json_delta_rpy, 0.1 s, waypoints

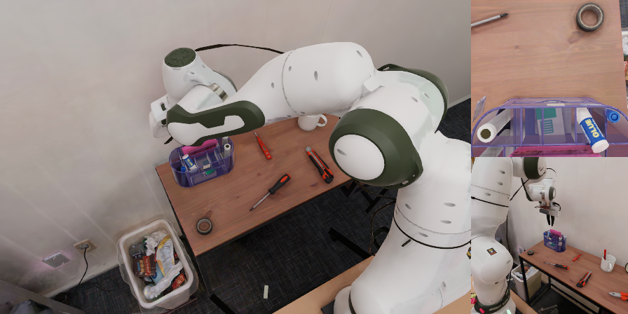R 607 201 206, 1 -1 -100, 13 99 -1, 26. Camera 41 357 1031, 47 -25 -85, -47 -88 0

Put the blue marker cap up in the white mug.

{"arm": {"position": {"x": -0.1, "y": 21.5, "z": 0.9}, "rotation": {"roll": 0.2, "pitch": 0.5, "yaw": 0.0}, "grip": 0.30}}
